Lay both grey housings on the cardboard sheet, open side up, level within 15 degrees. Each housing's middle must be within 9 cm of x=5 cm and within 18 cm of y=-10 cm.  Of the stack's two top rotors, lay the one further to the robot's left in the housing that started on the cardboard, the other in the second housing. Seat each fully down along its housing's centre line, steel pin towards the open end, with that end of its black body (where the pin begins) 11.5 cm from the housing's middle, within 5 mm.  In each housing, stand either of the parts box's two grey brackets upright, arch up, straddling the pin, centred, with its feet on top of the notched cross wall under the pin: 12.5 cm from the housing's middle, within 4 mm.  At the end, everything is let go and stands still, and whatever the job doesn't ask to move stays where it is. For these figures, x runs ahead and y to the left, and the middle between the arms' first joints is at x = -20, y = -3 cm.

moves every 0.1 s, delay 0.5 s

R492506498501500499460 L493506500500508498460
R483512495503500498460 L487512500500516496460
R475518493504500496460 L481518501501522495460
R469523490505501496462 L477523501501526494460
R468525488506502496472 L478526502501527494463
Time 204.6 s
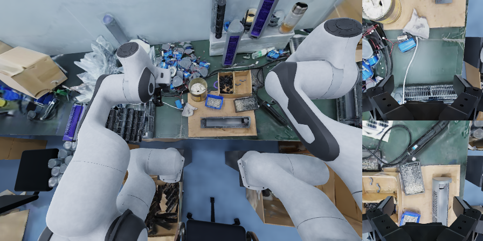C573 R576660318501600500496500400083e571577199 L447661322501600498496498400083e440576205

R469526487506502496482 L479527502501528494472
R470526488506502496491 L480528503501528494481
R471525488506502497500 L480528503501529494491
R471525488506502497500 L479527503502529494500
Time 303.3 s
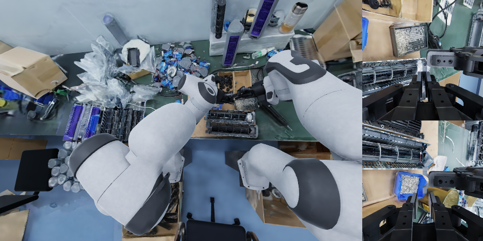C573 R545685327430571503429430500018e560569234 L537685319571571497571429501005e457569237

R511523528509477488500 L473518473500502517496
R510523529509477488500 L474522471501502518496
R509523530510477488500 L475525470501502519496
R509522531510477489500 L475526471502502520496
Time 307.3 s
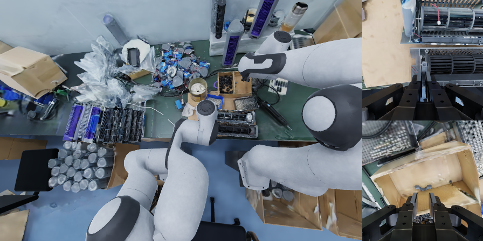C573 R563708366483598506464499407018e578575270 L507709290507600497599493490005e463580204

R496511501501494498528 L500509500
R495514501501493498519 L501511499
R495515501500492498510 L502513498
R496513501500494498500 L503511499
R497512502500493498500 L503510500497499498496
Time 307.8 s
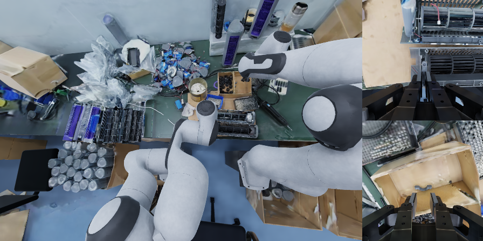C573 R563708366485599506466500406035e578575271 L507709291507600498599493490005e463580204

R497512503501493498500 L504509500497499498496e510497512
R497513503501493498500 L504508501497499497496e511498511
R496514503501492498500 L505508501498499497496
R496514503501492498500 L506506502498500497496
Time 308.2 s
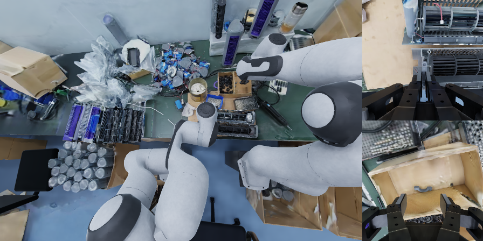C573 R561711366487599506472502404049e578576272 L506711290505600499599495489005e463579205

R497512503500493499500 L506505502498501497496
R497512503500495499500 L507506501498501497496
R498512503500496499500 L507507501498501497496
R499513504501496499500 L507508501498501497496
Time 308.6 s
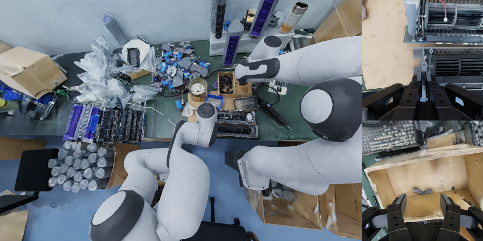C573 R560715366489599506479503402049e579578275 L506713290505600499599495491005e464579206

R499512503500497500500 L507508501497501496496
R499512503 L507508501497501496496
R499513503 L508508501497501496496e511497516
R499513503 L508509501497501496496e512497515
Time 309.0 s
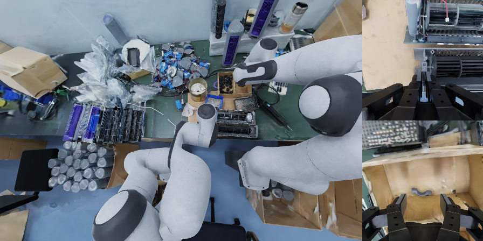C573 R559718367490599505484504401049e579579278 L506714290504600500599496490005e465579207

R499511503 L508507501497501496496
R499511503 L509506502497501496496
R499510503 L509506502497501496496
R499510503 L510506502497501496496
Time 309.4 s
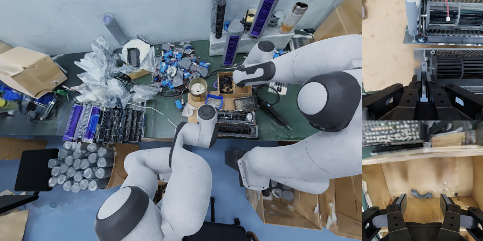C573 R559721367490599505486504401049e579581280 L505715290504600500599496490005e466579208

R499511503 L510507502497501496496
R499509503 L510505501497501496496
R500506503 L510504501497501496496e507498512
R500504502 L510503501497501496496e506498510
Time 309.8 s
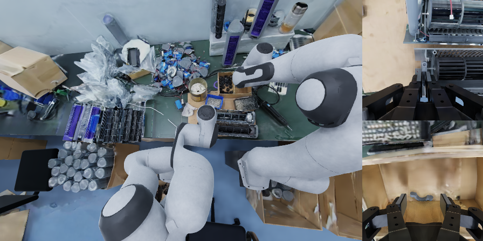C573 R559724367490599505487504401049e580582283 L505717290504600499599496490005e468579209

R500502502 L509502501498501496496
R500501502 L509501502498501496496
R500500502 L508501502498501496496
L507501502498501497496
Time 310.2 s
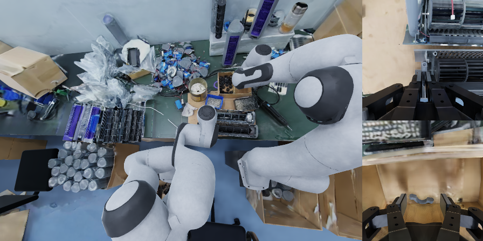C573 R558727367490599505487503401049e580583284 L505718290504600499599496491005e469578211

L505501500498501498496
L503501499
L502501498
L500501498
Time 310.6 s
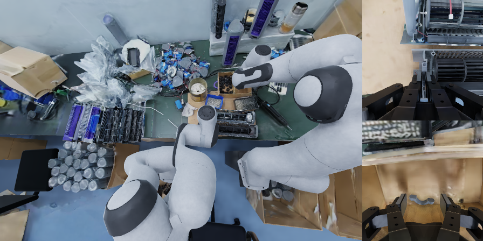C573 R558727367490599505487504401049e580584285 L506719290506600499599494490005e470578212

hold
hold
hold
hold
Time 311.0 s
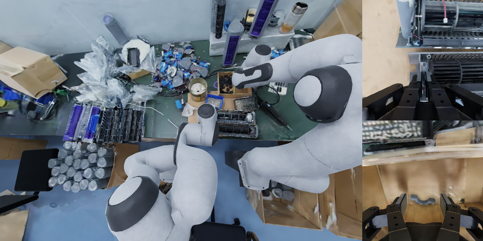C573 R558727368490599505486504401049e580584285 L508719291508600498599492490005e470578213

R500501500 L499500500500500500514
R500503500 L499499500500500500506
R499504500
R499505500
R499506500 L498492500
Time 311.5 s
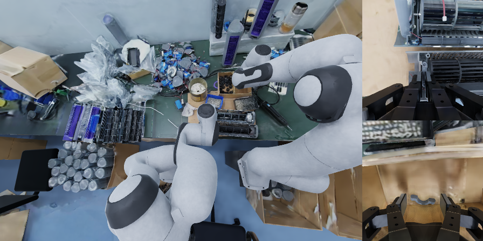C573 R558727368490599505486504401049e580584285 L508719290508600497599492490005e470578214

R499506501 L498485500
R499505501 L497479500e491513464
R499505501 L496477500e490515460
R500504501 L495479500502501502500
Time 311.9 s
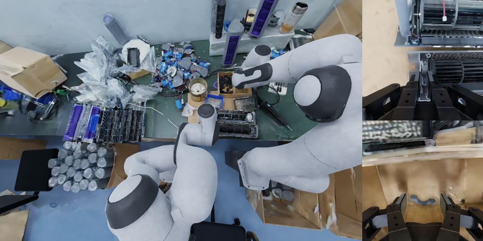C573 R558728368490599505486504401049e580584286 L508719290508600497599492490010e470578213

R500502501 L494484500502501503500
R500502501 L493486499502501503500
L492488498501500503500
R500502501 L492487498501500503500
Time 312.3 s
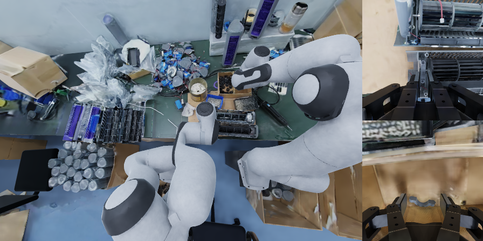C573 R558729368490599505486504401049e580585286 L508715290510599495599490491010e469579210

R500502501 L492487498501500503500
R500502501 L492487497500500503500
L492490497500499503500e495512479
L492493497500499503500e497510482
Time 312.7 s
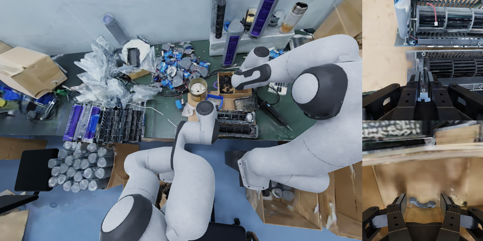C573 R558730368490599505486504401049e580586287 L509711291510599497599489489010e468582203

L493495497501499503500
L494496498501499503500
L494497497501499503500
L494498497500499503500
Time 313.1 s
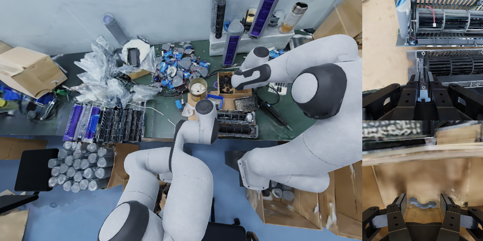C573 R558731368490599505486504401049e580586287 L508709291510599496599489489010e467583200

L495498497500499503500
L496498498
L498498499
hold
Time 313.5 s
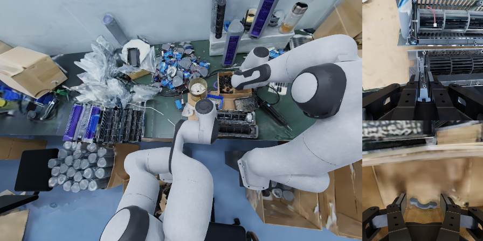C573 R558731368490599505486504401049e580586288 L508708291510599497599490489010e467584198

hold
hold
hold
hold
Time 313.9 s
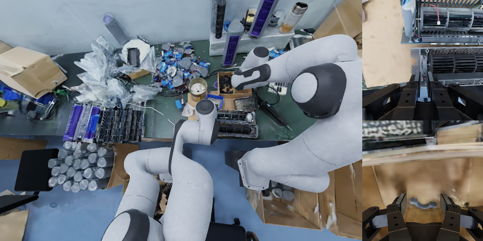C573 R558731368490599505486504401049e580586288 L507708291507600497599492489010e467585197

R500500499501500500491
R500501499501500500491
R500501499500500500494
R500499497
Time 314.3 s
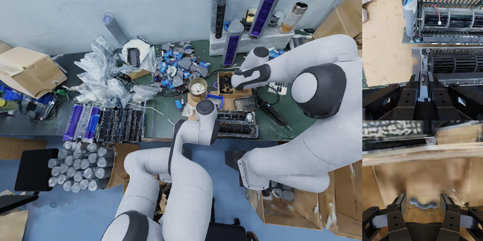C573 R558731368490599505486504401049e580586288 L506707291507600497599493490010e466586196

R504499494
R507499491
R511499489
R513499487
R515499486
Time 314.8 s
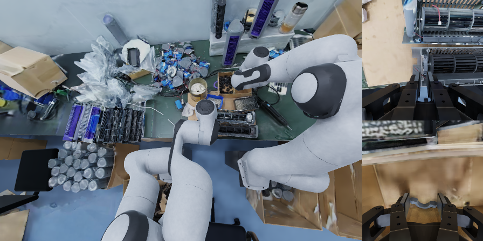C573 R558731368490599505486504401040e581586287 L506707291507600497599493490010e466585196

R516499484
R517499483
R516499482
R514499483
R512499484
R509499485
R508499486
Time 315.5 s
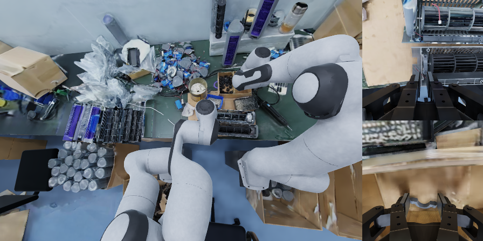C573 R560730368490599506485504401040e581586287 L507708290507600497599493490010e466585197

R507499487
R507499487
R506499488
R503499491
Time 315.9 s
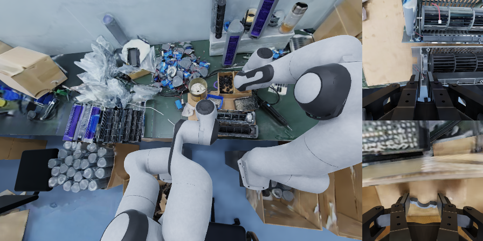C573 R562730367491599506484504401040e582585286 L507708290507600496599493490010e466585197

R500499495
R497499498
R496499500
R496499500
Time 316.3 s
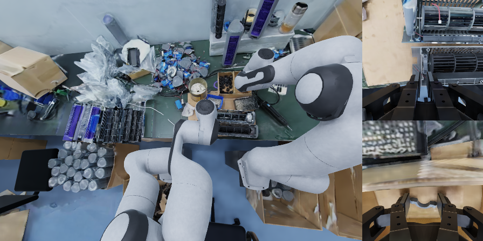C573 R564730365491599506486504401040e582584285 L507708290507600496599493490010e466585197

R496499501
R497499501
R498499502
R499499502
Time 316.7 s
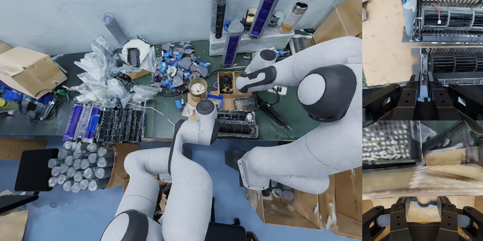C573 R564730363490599505486504401040e582584284 L507707290507600497599492489010e466585197

R500499502
R501499502
R501500502
R501500502500500500514
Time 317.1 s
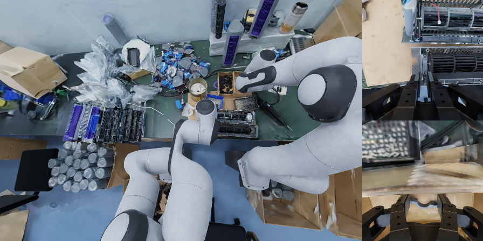C573 R563730363490599505487504401040e582584284 L507707290507600497599492490010e466585197

R501500502500500500514
R501500502500500500511
R501500502
R501500502
R501500502
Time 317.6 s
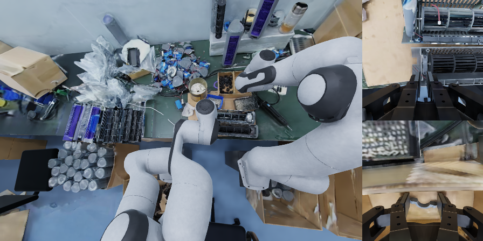C573 R563730363490599505487504401048e582584284 L507707290507600497599492490010e466585197

R501500502
hold
hold
hold
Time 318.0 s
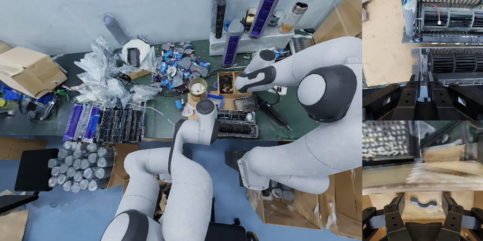C573 R563730363490599505486504401054e582584284 L507707290507600497599492490010e466585197

hold
R499500499499503498500
R498499499498507496500
R497499498496511494500
R495498498495513493500
R495498499496513492500
R496498499496513492500
R499498499498509493500
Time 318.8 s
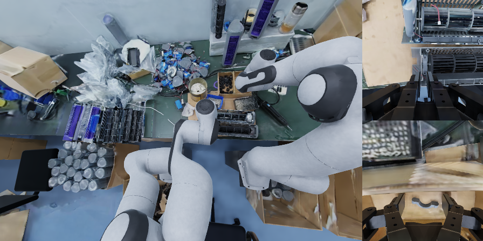C573 R564730363490599505485504401054e581584285 L507707291507600497599492489010e466585197

R501498500499506495500
R502498500500503496500
R503498500500502496500
R503498500500502497500
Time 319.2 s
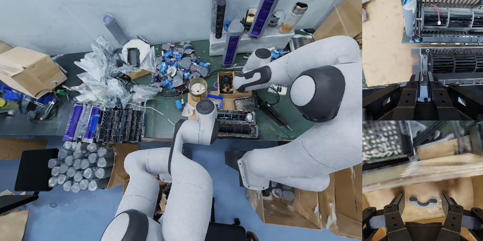C573 R562731363496600500472499404054e578584285 L507707291507600497599492489010e466585197

R501498500500502497500
R500498500
R500498499
R500498499
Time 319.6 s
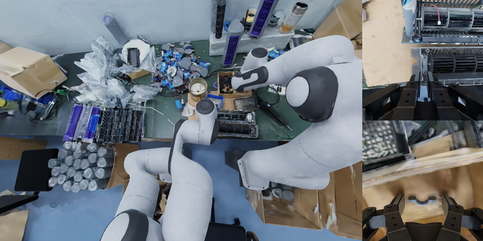C573 R562731363498600500470499405054e576584286 L507707291507600497599492489010e466585197

hold
hold
hold
hold
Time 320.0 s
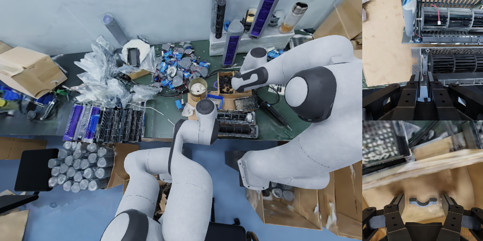C573 R562731363500600500468500405054e576584286 L507707291507600497599492489010e466585197

hold
hold
R500501499
R500502499
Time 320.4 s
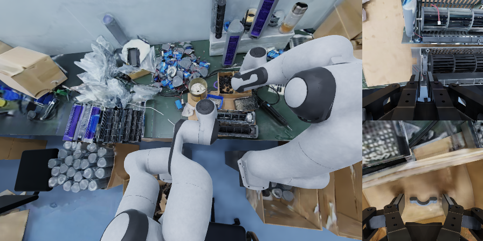C573 R562730363500600500468500405054e576584285 L507707291507600497599492489010e466585197

R500503499
R500504499
R500504499
R500505500
R500504500
R500504500
R499504501
R499504501
R499504501
R499504501
R499503502
R499502502
R499501503
R499500503
R500500502
hold
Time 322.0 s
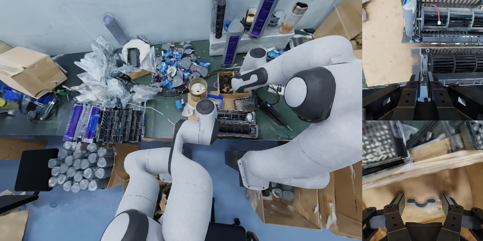C573 R562731362500600499468499405054e576584286 L507707291507600497599492489010e466585197

hold
hold
hold
R500500501500500500460
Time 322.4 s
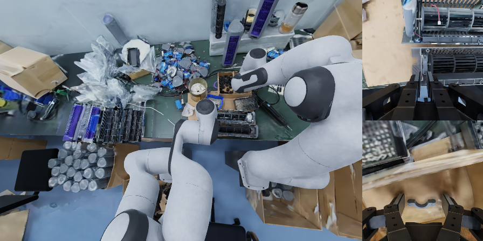C573 R562732362500600500468500405054e576584286 L507707291507600497599492489010e466585197

R500500501500500500460
R500500501500500500460
R501501501500500500460
R501502501500500500462
R501502501500500500462
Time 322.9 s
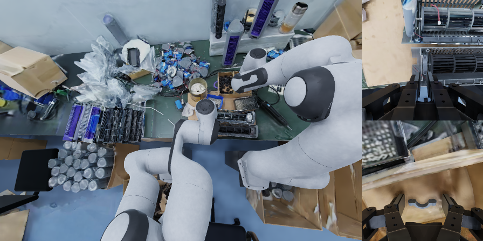C573 R562732362500600500468500405051e576584286 L507707291507600497599492489010e466585197

R501502501500500500462
R501502501
R501502501
R501502501
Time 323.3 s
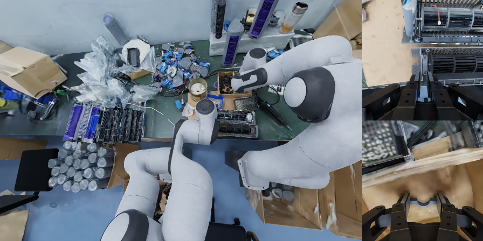C573 R562731363500600500468500405038e575584286 L507707291507600497599492489010e466585197

R501502501
R501502501
R501502501
R501502501
R501502501
R501502501
R501502501
R501502501
R501502501
R501496501 L504494506500499496512
R501491501 L508489511500499492512
R501485500 L511483516500499489509
R501479500 L514479519499499486500
R501466499 L516478520499499485500
R501454497 L518478519498499485500
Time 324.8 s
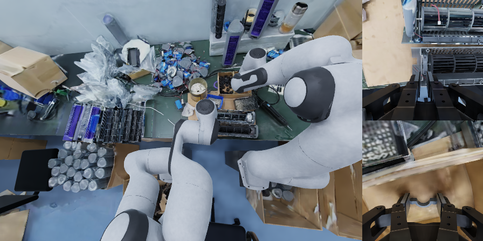C573 R562731363500600500468500405038e575584286 L507707291508600497599492490018e466585197

R500444495 L518479518497499485500
R498439493 L519478518497499485500
R496438488498498503490 L520478517497499484500e499489518
R494440484498497504490 L520478517497500484500
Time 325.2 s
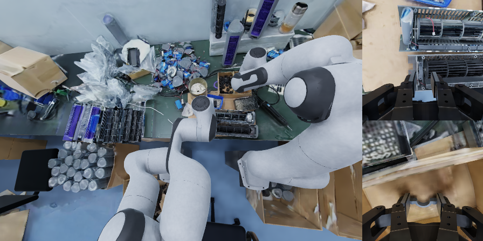C573 R562728364501600501468501405038e575582283 L509702297518598499598482491022e466583199

R489449471499494510490 L520478515497500484500
R484458459500492515490 L519478514496500485500
R485470457500493514490 L517482509496501487500
R485476450501492516490 L517481509496501487500
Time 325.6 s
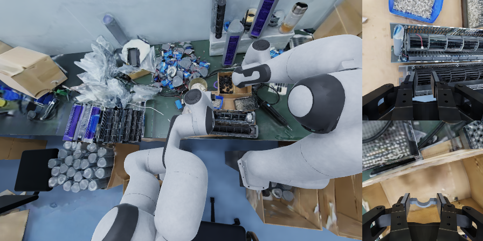C573 R563714366501600502467502406038e574577275 L512697303530595500595470493022e465581203

R481478446502490518490 L518480509496502486500
R484482453502491515490 L517482507496502488500
R482480451503491516490 L517481508497502487500
R480478449504490519490 L518480510497501486500
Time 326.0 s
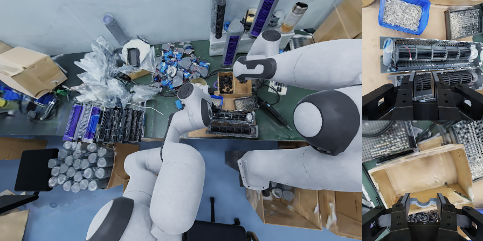C573 R559704361488599503470499405038e572573265 L515692309540592500591460495022e465579207

R482481456503492516490 L517482507497502488500
R481479454504491517490 L517480509497502488500
R477478452505490520490 L518479510497502486500
R478480458505491517490 L517481508497502488500
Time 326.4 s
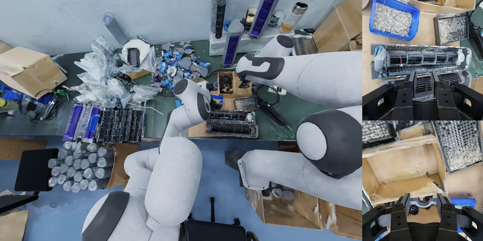C573 R556701352475597504475497403038e570570256 L517689312547588500588453495022e465577210

R478480458506492518490 L517481509497502487500
R477480459506492517490 L517481508497502488500
R476480460506492518490 L517480508497502488500
R480483469505493514490 L514483505497502490500
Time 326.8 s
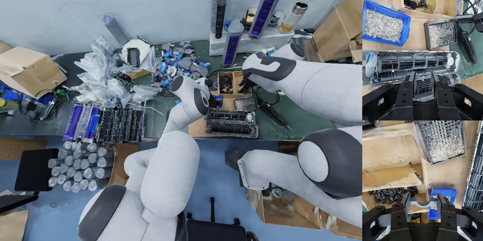C573 R551697341457590503483495402038e569568246 L520684316555583500583445496022e464575214

R481483472505494513490 L513485504498502490500
R481484476505494512490 L513486502498502491500
R481484477505495512490 L512486502498503491500
R482485478505495511490 L512486501498503492500
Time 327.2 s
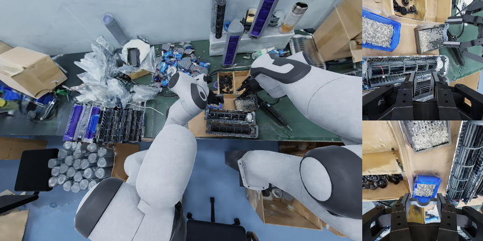C573 R548695332445583503488495401038e569568239 L522681319561579500579439497022e463574218

R483486480505496510490 L512486501498503492500
R483486481505496510490 L511487501498503492500
R484486482505496510490 L511487500498503492500
R484486482505496510490 L511487501498503492500
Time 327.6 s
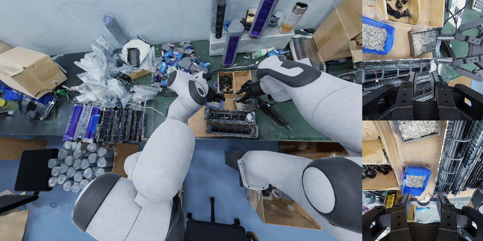C573 R546693327439579502492496400038e569568235 L524679321564577500577436498022e462573220

R485487484505496509490 L510488500499502493500
R486488487505497507490 L510489499499502494500
R486489490505497506490 L509490497499503494500
R486489491504498506490 L509490497499503495500
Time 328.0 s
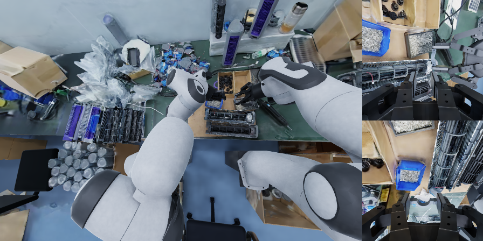C573 R545692324435576501493496400038e569568233 L524678322566575500575434498022e462573221

R487489492504498506490 L508490497499503495500
R488489492504498506490 L508490497499503495500
R491491493504498504490 L507492498499502496500
R494494495503499502490 L505495498499502497500
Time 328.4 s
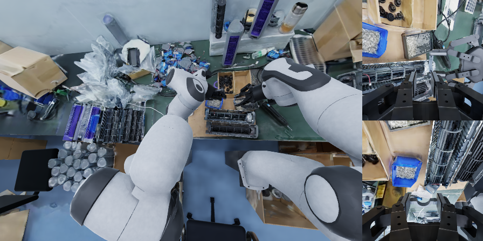C573 R544691322433574501495497400038e569568232 L525678323568574500574432499022e462572222

R497496497 L503498498
R499499499 L502500498
R500500500
hold
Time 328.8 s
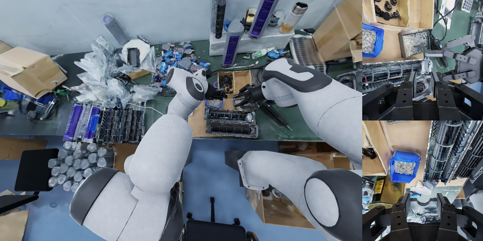C573 R541689321430571502496499400038e568568229 L526676323570571498571430498022e461572223

R500502501
R500502501
R500502501
R500502501
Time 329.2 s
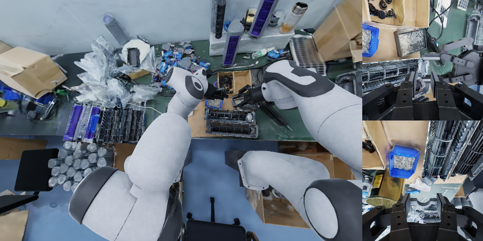C573 R541688320429571503497501400038e568568227 L527675322571570497570429497022e461572223

R500502501
R500502501
R500502501
R500501502
R500501502
R500500502
R500499503
R500499503
R500499503
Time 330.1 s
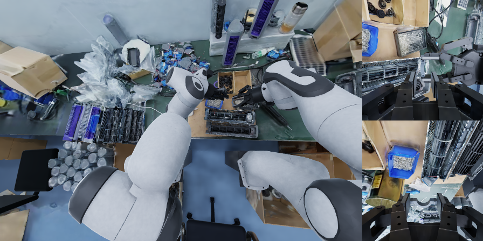C573 R541689320429571503497500400038e568568227 L527675322571570497570429497022e461572223

R500500502
hold
hold
hold
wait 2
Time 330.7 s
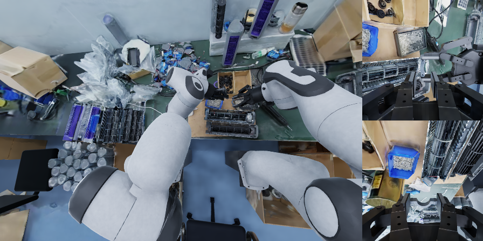C573 R541688320429571503497500400038e568568227 L527675322571570497570429497022e461572223

hold
L507509499
L513516498
L518522498500499501500
L515520498
L515519499
L514515502
L514514504
L512510504
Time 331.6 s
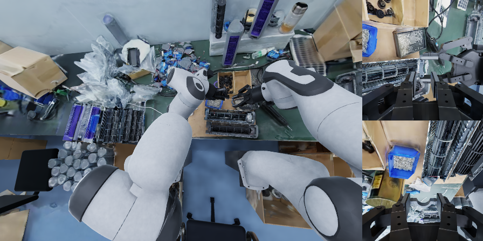C573 R541689320429571503497500400038e568568228 L529677322571570498570429498022e461572225

L511509504
L510509504
L510509504
L511510504
